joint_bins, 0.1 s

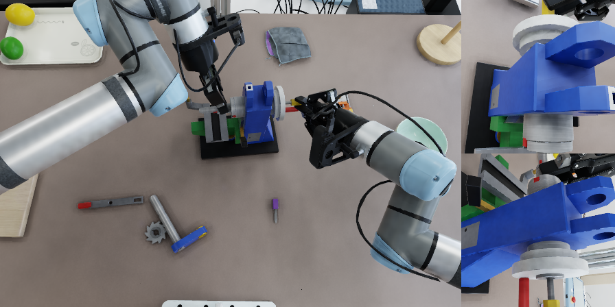R joints 31 -75 93 -19 74 320, 552 -188 174, 73 50 -47, 52 5 85, 16. L joints -46 -152 -59 -103 -151 20, 544 -7 176, -41 -34 -85, -88 -9 46, 22. Camera 211 -16 774, 34 -2 -94, 0 -100 1

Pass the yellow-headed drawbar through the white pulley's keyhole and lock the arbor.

128 128 128 128 128 128 0 128 128 128 128 128 128 0
